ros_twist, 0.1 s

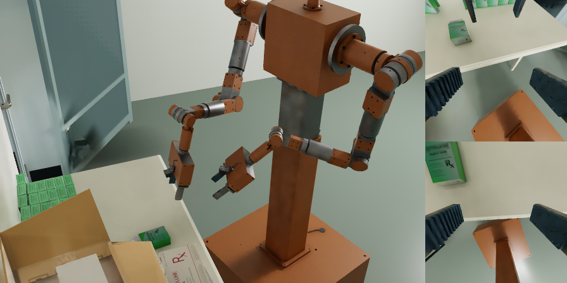R 514 -110 123, 20 -7 -98, -35 -94 -1, 88. L 390 -26 122, 59 -41 -70, -57 -82 0, 88. Base. Camera 1279 1092 1303, -51 -65 -56, -79 61 0

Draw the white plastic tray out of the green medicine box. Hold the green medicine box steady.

right_twist: {linear: {x: 0.000, y: 0.000, z: 0.000}, angular: {x: 0.00, y: 0.00, z: 0.00}}
right_gripper: {position: 0.088}
left_twist: {linear: {x: 0.000, y: 0.000, z: 0.000}, angular: {x: 0.00, y: 0.00, z: 0.00}}
left_gripper: {position: 0.088}
cmd_vel: {linear: {x: 0.049, y: -0.003}, angular: {z: 0.04}}
